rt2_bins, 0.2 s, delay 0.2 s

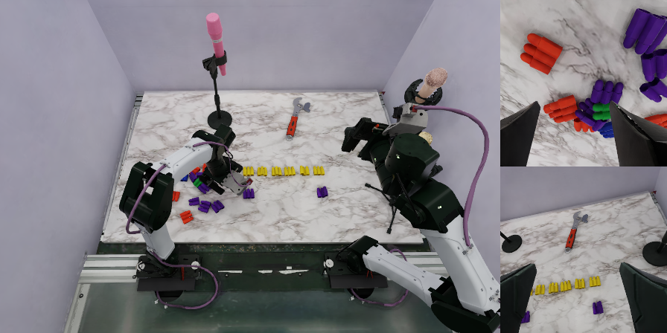R 242 -251 403, 99 -4 -15, -7 -98 -18, 87. L 294 151 72, -2 -17 -98, -79 61 -9, 69. Camera -174 46 947, 51 -1 -86, -1 -100 0

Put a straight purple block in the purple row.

0 128 128 128 128 128 128 0 128 136 125 130 129 125 52
